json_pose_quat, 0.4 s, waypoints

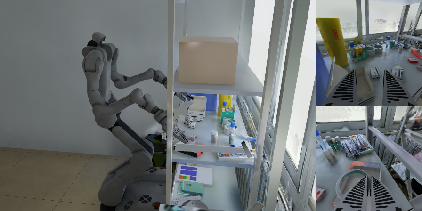R 333 -389 65, 73 -30 -62, -37 -93 1, 8. L 359 163 137, 76 -51 -41, -56 -83 0, 78. Base. Camera 308 -1878 828, -9 94 -34, 100 9 0
{"right": {"position": [0.333, -0.389, 0.065], "rotation": [0.087, 0.883, -0.168, 0.429], "gripper": 0.008}, "left": {"position": [0.359, 0.163, 0.137], "rotation": [0.158, 0.803, -0.246, 0.519], "gripper": 0.078}, "base": [0.000, 0.000, 0.000]}

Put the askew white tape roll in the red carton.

{"right": {"position": [0.330, -0.392, 0.048], "rotation": [0.085, 0.884, -0.171, 0.426], "gripper": 0.000}, "left": {"rotation": [0.157, 0.803, -0.246, 0.519], "gripper": 0.080}}
